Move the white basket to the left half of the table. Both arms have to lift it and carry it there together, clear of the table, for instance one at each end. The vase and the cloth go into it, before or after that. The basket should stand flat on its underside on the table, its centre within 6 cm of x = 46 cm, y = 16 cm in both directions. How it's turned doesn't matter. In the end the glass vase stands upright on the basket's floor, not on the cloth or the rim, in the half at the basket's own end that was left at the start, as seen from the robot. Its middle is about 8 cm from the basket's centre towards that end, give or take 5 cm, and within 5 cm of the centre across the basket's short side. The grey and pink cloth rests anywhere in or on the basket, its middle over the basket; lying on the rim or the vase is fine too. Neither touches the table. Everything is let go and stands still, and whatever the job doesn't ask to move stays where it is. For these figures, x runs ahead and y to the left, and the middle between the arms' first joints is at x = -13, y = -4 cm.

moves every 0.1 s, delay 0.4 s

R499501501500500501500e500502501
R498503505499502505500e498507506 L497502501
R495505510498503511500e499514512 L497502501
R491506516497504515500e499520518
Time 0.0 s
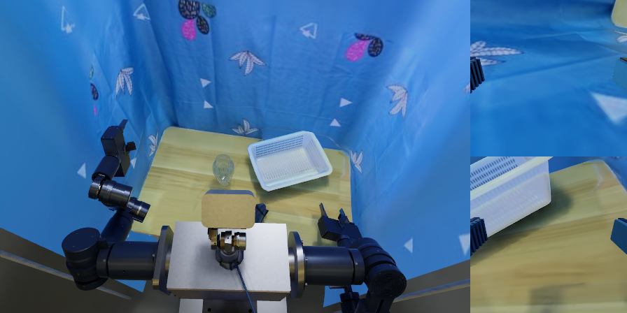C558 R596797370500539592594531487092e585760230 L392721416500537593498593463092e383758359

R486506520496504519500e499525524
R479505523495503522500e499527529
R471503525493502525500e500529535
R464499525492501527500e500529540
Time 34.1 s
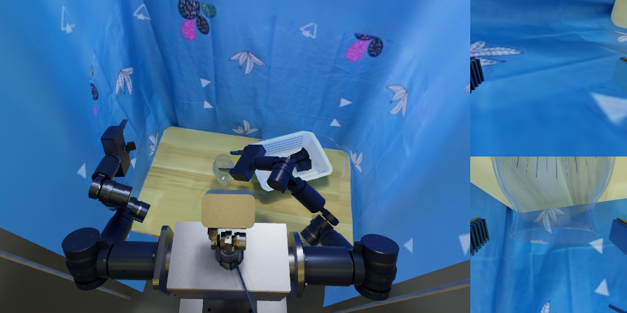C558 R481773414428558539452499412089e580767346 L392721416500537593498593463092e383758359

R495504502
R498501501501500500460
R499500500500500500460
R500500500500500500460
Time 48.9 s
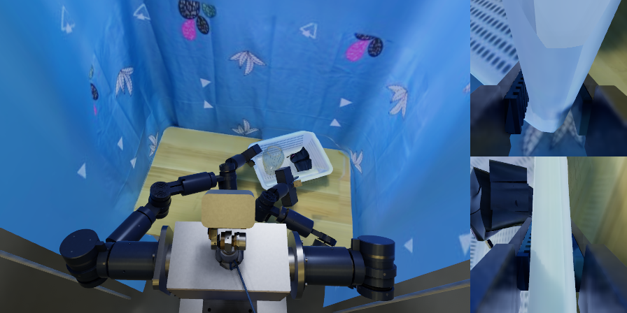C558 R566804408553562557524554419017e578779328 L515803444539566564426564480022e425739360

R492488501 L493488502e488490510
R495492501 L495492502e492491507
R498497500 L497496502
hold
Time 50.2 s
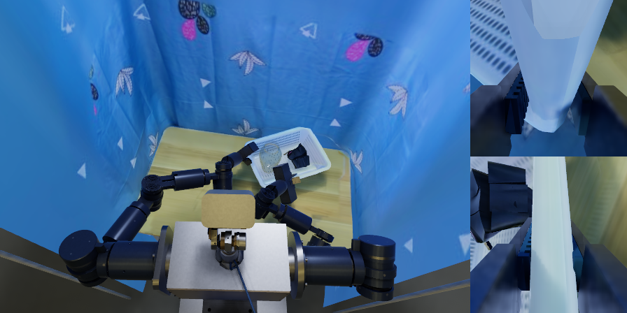C558 R562798409552563558526553420016e576777331 L510797443537567564426564477021e418736365

R492497502500496500490 L488497496500495500490
R491497503500496501490 L488497495500496500490
R491497503500496501490 L488497495500496500490
R492497502500496500490 L487497495500496500490
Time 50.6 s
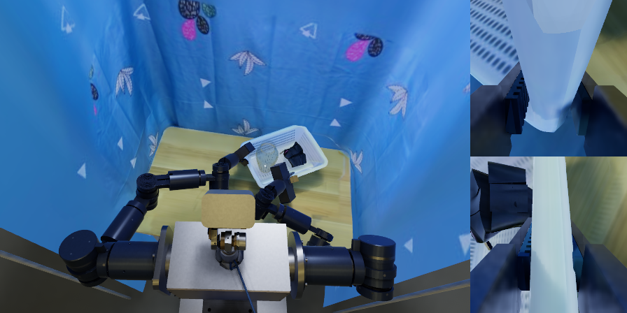C558 R559796410549562561530553421016e575776331 L506795441534567566428564473021e413736367

R491497503500496500490 L488497495500496500490
R490498503500496500490 L488498495500495500490
R491498503501496500490 L487498495501495500490
R491498503501496500490 L487498495501496500490
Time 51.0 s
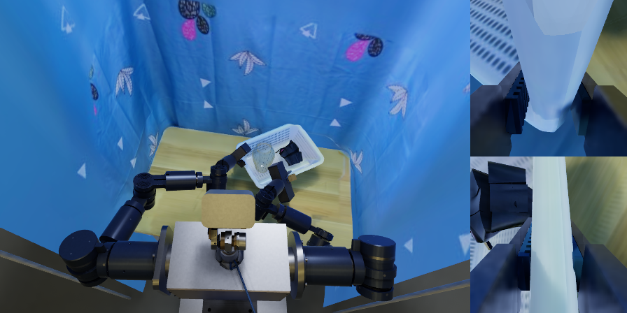C558 R556795411545563564535553423016e575776332 L500794439530567568429563469021e410737368

R492499502500497501490 L489499495500497500490
R491499502500496501490 L489499495500496500490
R490499503500496500490 L487499495500495500490
R491500504500496500490 L487500495500495499490
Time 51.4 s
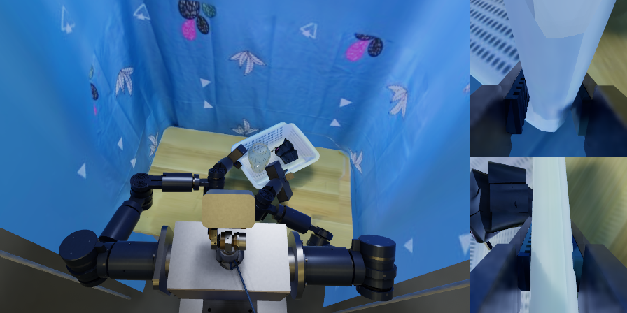C558 R552794412541562567540553426016e575776332 L495793437525567570431563464021e407738368

R490500504500496500490 L488500494500496499490
R492500502500497500490 L490500495500497500490
R492500502500496501490 L490500496500496500490
R491500504500496500490 L488500495500495500490
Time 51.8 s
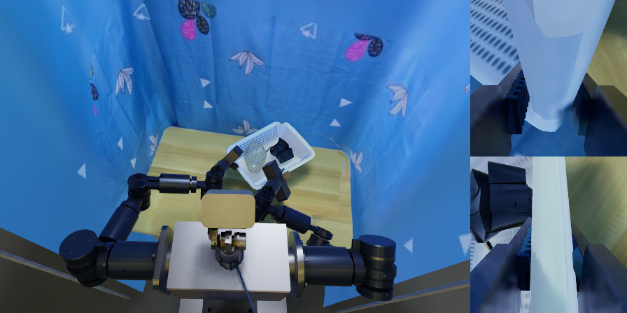C558 R548794414537562569544553428016e575776332 L489793434521567571434563460021e405739368

R490500504500496500490 L488500494500495500490
R489499503500495501490 L487500495500495500490
R492500502501497500490 L491499496500497500490
R492500502501497500490 L491499495501497500490
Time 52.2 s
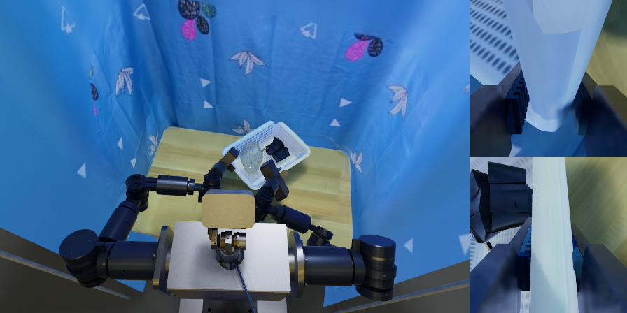C558 R544794415532563571549553431016e575775333 L485793432517567572436563456021e403740368

R490500502500496500490 L489500494501495499490
R490500502500496500490 L488500494500495500490
R490500502500495501490 L488499493500496500490
R492500502500496500490 L491499495500497500490
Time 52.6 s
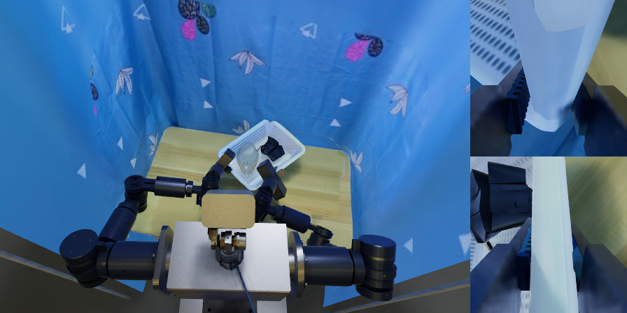C558 R540794416528562573553554434016e575775333 L480793430512567573439563452021e401741368

R492500502500497500490 L492500495500496500490
R490499502500496500490 L489500493500495500490
R489500502500496500490 L488499493500495500490
R489500502500496500490 L489499493501496500490
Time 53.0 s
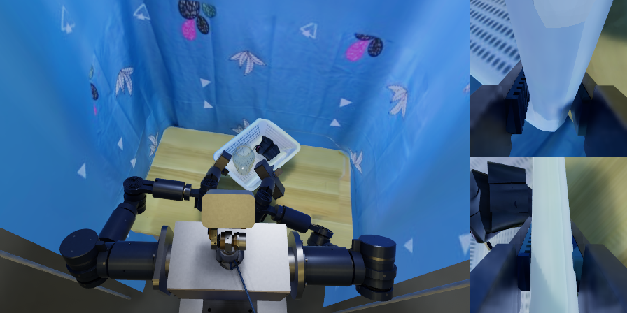C558 R536794417523562575557554437016e575775334 L475793427508567574442563449021e400743367

R492500502500496500490 L492500494501497499490
R492500502500496501490 L491500495500496499490
R489500503500496501490 L489499494500495500490
R488500503500495500490 L488499493500495500490
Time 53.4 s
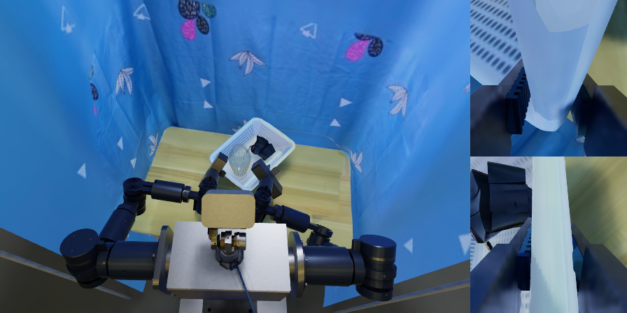C558 R532794418519562576560554441016e575774334 L470793424502567574445563445021e399744367

R488499503500495500490 L488500493500495500490
R493500502 L493500496500497500490
R492500502500497500490 L493499496501497500490
R488500503500495500490 L489499494501495500490
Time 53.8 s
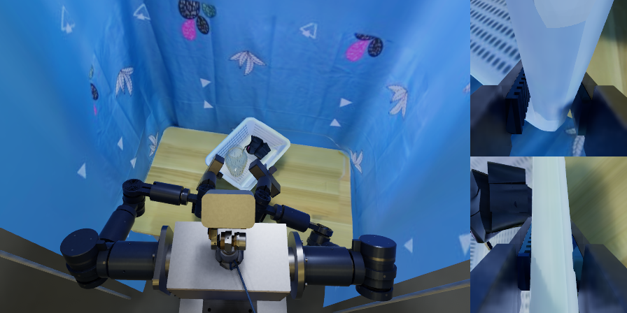C558 R528794419514563577564554445016e575774335 L466793421498567574449563442021e398746366

R487499504500495500490 L488500493500495500490
R488500504500495500490 L489500494500495500490
R488500504500495501490 L489499494500495500490
R487500505500495500490 L489499494500495500490
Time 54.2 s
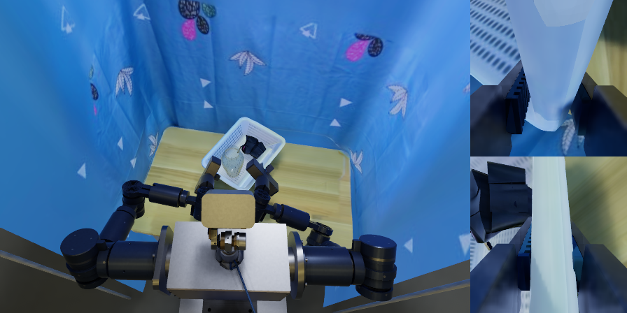C558 R524794421509563577567554449016e575773336 L462793419494567574452563439021e398747366

R487500505500495500490 L488500494501494500490
R488499504500496500490 L489500494501495500490
R488499504500496500490 L490499495500495500490
R487500505500495501490 L490499495500495500490
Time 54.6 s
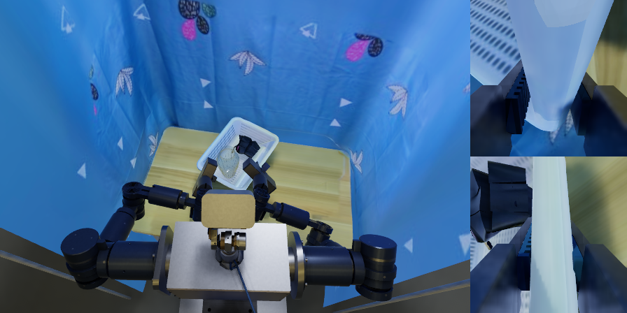C558 R518794423503563578571554454016e574772337 L456793416488567573457563435021e397748365

R487500505500495500490 L489500495500495500490
R487500505500495500490 L489500495500495500490
R487500506500495500490 L490499496501495500490
R488500506500495500490 L490499496501495500490
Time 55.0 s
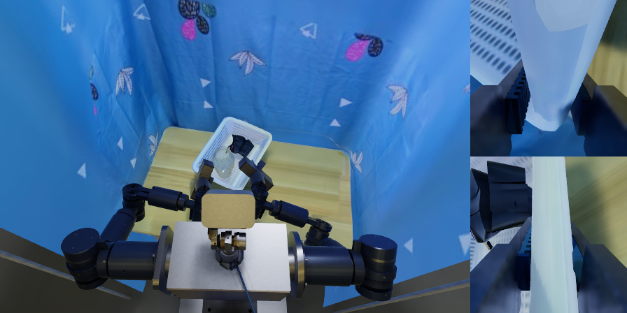C558 R513794425497563578574554459016e574771339 L452793414482567572462563432021e397750364

R488499506500495500490 L490500496500495500490
R487499506500495500490 L490500497500495500490
R492500503 L494499498500497500490
R492500503500497500490 L494499498500497500490
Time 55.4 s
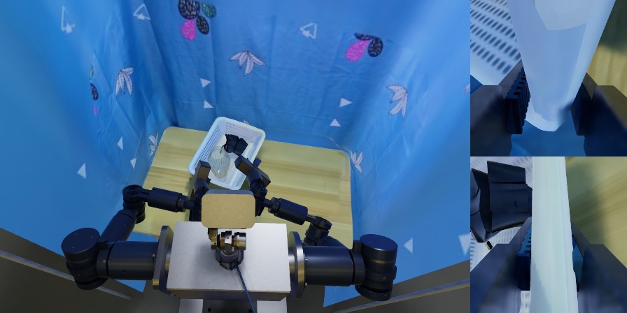C558 R507794427491563577577554465016e573769340 L447793412477567571467563430021e397751363

R488500506500496500490 L491500497501495500490
R487500507500496500490 L491500497501495500490
R488500506500496500490 L491499497500495500490
R491499504500497500490 L493499498500497500490
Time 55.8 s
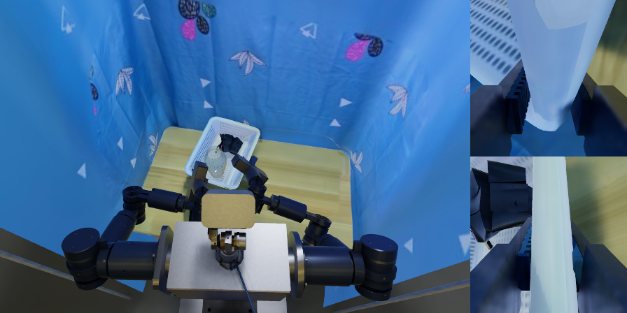C558 R503794429487563577579554470016e573768342 L444793410473567569471563428021e397752363

R491500504500497501490 L494500499500497499490
R489501506500496501490 L492501499500495500490
R488501506500495500490 L492501498501495500490
R487501506500495500490 L492501498501495500490
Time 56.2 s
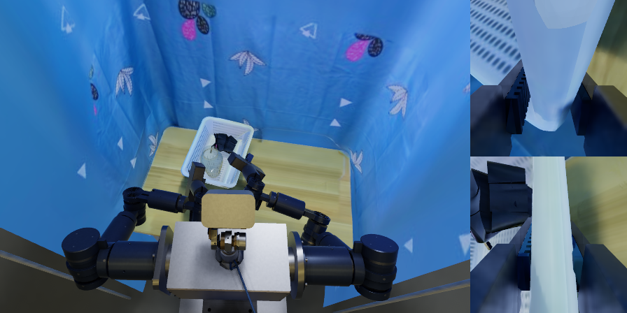C558 R498794432482563576581553475016e571766344 L440793409469567568476563426021e397753362

R490501505500497500490 L493501498500496500490e499496503
R490501505500497500490 L493501498500497500490e498495503
R488502506500496500490 L492502499501496500490
R487502506500496500490 L493502499501496500490
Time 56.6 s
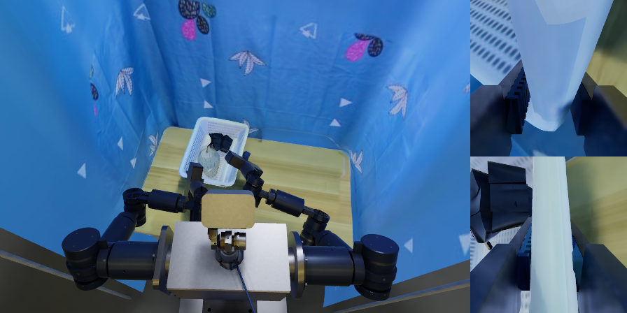C558 R494794435477563574582554480016e571764346 L437793408465567566481563425021e397754361

R487503505500496501490 L493502499500496500490
R489502505500496501490e500492507 L493502499500496500490
R490504504500496500490e500492507 L494504498500496500490
R489506504500496500490 L494506497500496500490
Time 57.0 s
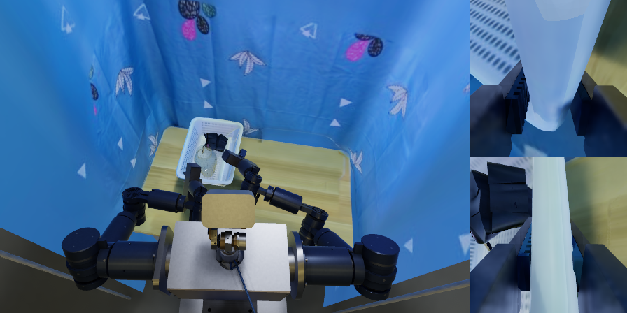C558 R489795438473563573583553484016e569762347 L434794408461567564485564424021e397753362

R488506504500496500490 L493506497501496500490e498498501
R488506504500497500490 L493506498501496500490e498497502
R488506504500497500490 L493506498500496500490
R492503502 L496504498
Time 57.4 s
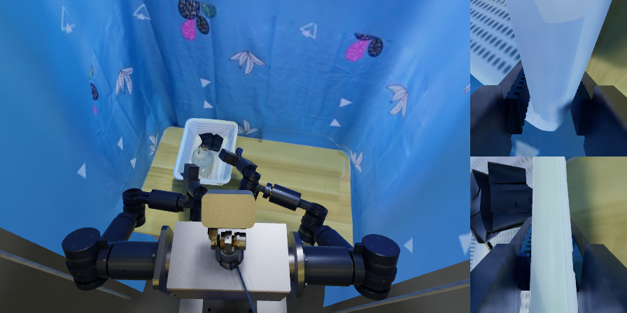C558 R484797440468563571584554489016e568759349 L431796407458567561489563423021e396754361

R498505500 L498505500
R500509500 L499508501
R499509500 L500508500
R499506500 L500506500
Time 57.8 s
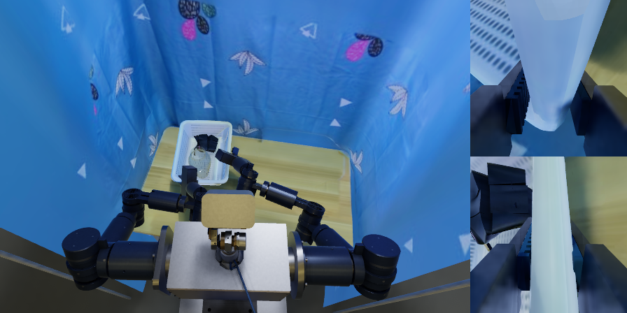C558 R480800442465563569584553494016e565757350 L429799406454567559494563423021e396754361

R500506500e504499503 L500505500
R500506500e504499503 L500505500e500496503
R500503500500499500540 L500503501501500500535e500495504
R500501500500499500540 L500500501500500500535
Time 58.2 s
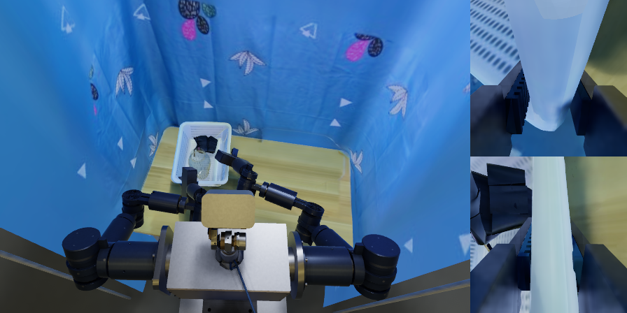C558 R479803442465563569584553494016e565757349 L428802405454567558494563423021e396755361

R500500500500500500527 L500500500499500501523
R500500500500500500505
hold
hold
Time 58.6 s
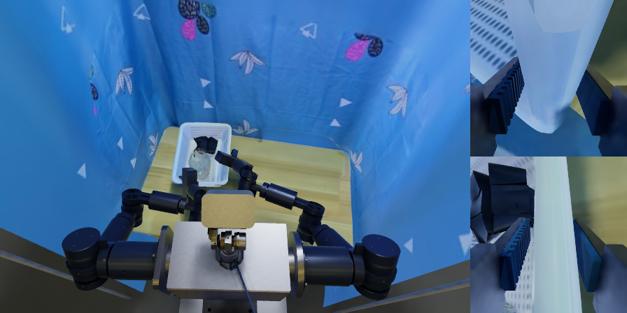C558 R479804442464563569584554494039e565757350 L428803406454567559496565424043e395755361

hold
R502496496 L502495497
R505492492 L505491493
R505491491 L507490493
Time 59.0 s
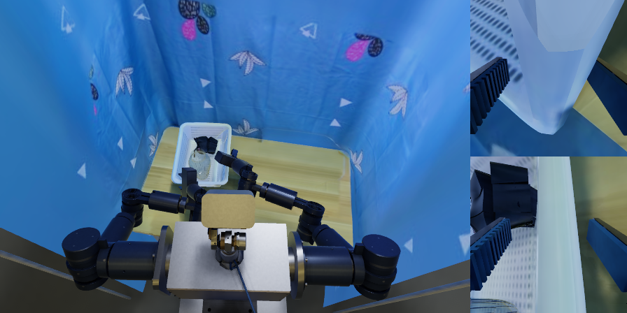C558 R479804442464563569584554494056e565757350 L428803406454567558496564424056e396754361

R506491492 L507491493
R506491491 L506491492
R506492491 L506490492
R505492492 L506490493e507491505
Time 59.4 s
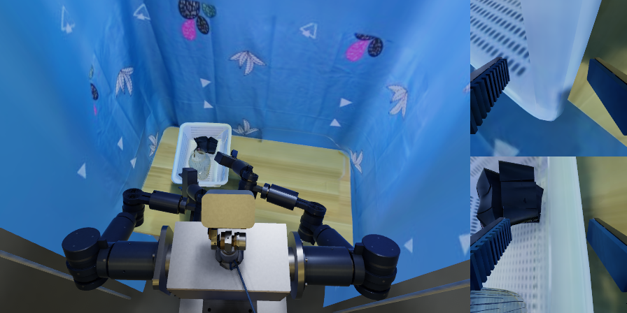C558 R479802439463562569583555495056e567758350 L429801404453566558496564423056e397754361

R505493493 L506492494e506490506
R503490495 L504489496
R502488496 L503487497
R502487497 L502487498
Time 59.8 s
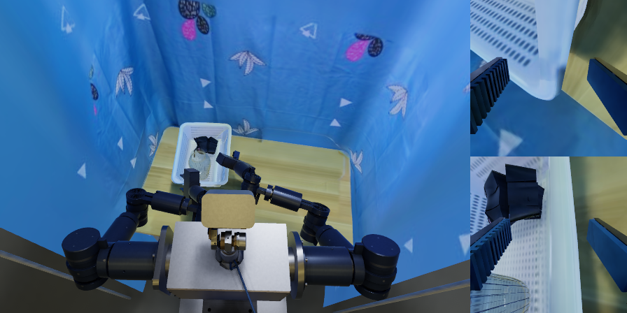C558 R481798435463562569583555495056e570759350 L432797401453567558495564423056e400753361

R502487497 L502487497
R502487497 L503487497e503484508
R502487497 L503487497e503481510
R502489497 L502487499
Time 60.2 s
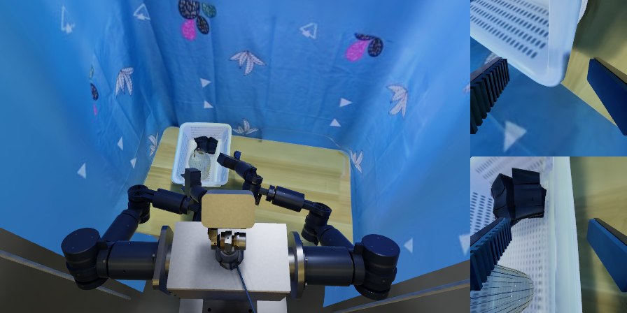C558 R482793432463563569584555495056e572760350 L433792399453566558495564423056e402750363

R501495499 L501494500
L500499500
hold
hold
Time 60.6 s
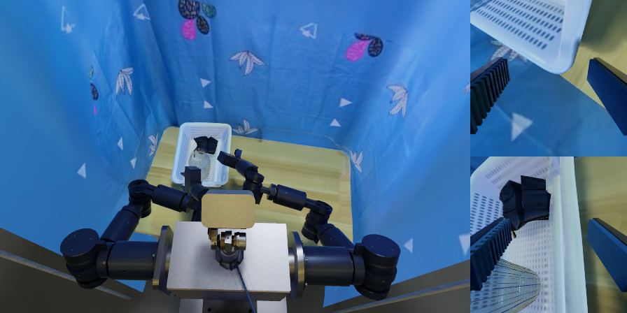C558 R483788431463563569584555495056e573759351 L434786398453566558495564423056e404745366

hold
hold
hold
hold
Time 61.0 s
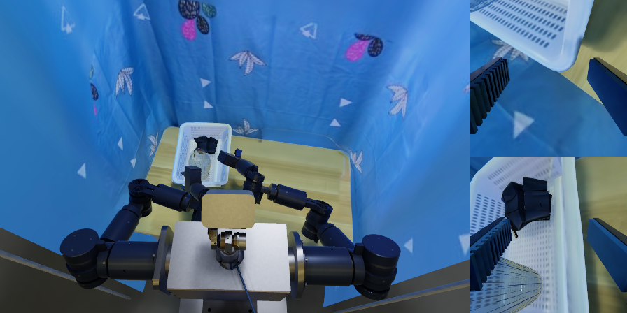C558 R483787431463562569584555495056e573758351 L434785398453566558495564423056e404744366

hold
hold
hold
hold
